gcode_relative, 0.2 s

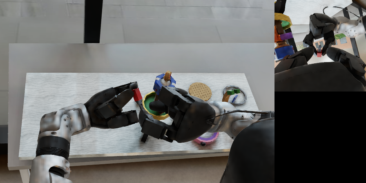R 262 70 218, 60 71 -37, -66 70 28, 26, tips -20 82 123, -19 116 116, -53 60 56. L 294 94 225, -28 -58 77, 72 -65 -24, 10, tips 1 74 125, 0 91 128, 42 40 58. Camera -135 202 780, 61 -16 -78, -8 -99 14

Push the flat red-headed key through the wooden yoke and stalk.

T1 G91 G1 X3.2 Y4.9 Z-1.9 A0.3 B0.3 C-0.5 S22.3
T2 G91 G1 X0.0 Y0.0 Z0.0 A0.0 B0.0 C0.0 S0.0
